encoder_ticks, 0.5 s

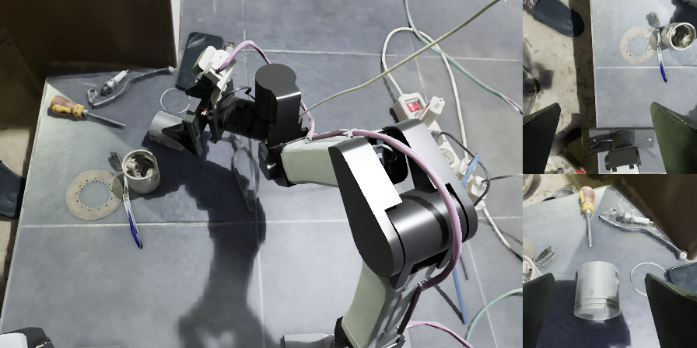R joints 20 110 49 48 -44 -9, 400 41 105, 41 90 -16, 91 -42 1, 87. L joints 12 85 109 -88 6 11, 272 275 303, 45 -2 -89, -1 -100 1, 87. Camera -3 -3 711, 42 -13 -90, -6 -99 12
2279,3301,2610,2594,1542,1944,87,2184,3020,3291,1052,2118,2168,87

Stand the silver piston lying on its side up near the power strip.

2312,3439,2623,2718,1574,1959,87,2184,3020,3291,1052,2118,2168,87
